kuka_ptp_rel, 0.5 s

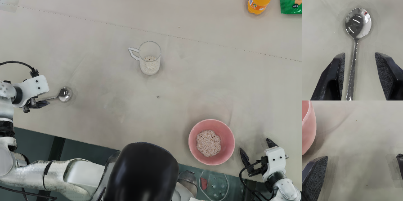R joints 8 -40 -22 8 25 10 62, 236 -266 23, 69 55 -46, 60 -80 -6, 81. L joints 22 77 30 22 -19 1 -79, 174 368 58, 30 -35 -89, -78 -63 -2, 35. Camera 29 -11 1057, 23 8 -97, 32 -95 0

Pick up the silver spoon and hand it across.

L: PTP_REL {A1 -0.26, A2 1.49, A3 -3.08, A4 2.73, A5 -2.41, A6 -2.62, A7 0.62}
L: GRIP(33.5)
